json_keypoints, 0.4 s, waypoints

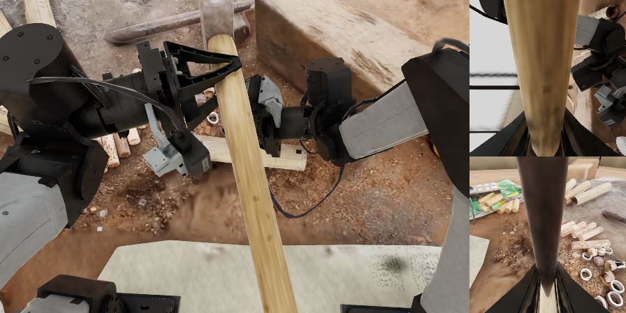R 326 59 147, 8 96 -28, 100 -9 -1, 19. L 263 52 364, 35 -94 -1, -1 1 -100, 34. Camera 16 26 666, 43 4 -90, 5 -100 -2
{"right": {"points": [315.5, -56.2, 181.0, 306.1, 60.3, 147.6, 345.1, 56.8, 147.3]}, "left": {"points": [220.1, 163.9, 364.9, 262.3, 51.9, 336.9, 262.8, 51.5, 390.5]}}

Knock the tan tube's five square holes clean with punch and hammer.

{"right": {"points": [318.6, -56.1, 168.8, 317.8, 59.6, 135.3, 337.7, 57.9, 135.0]}, "left": {"points": [228.6, 160.3, 366.0, 269.1, 47.4, 354.8, 269.3, 47.2, 374.8]}}
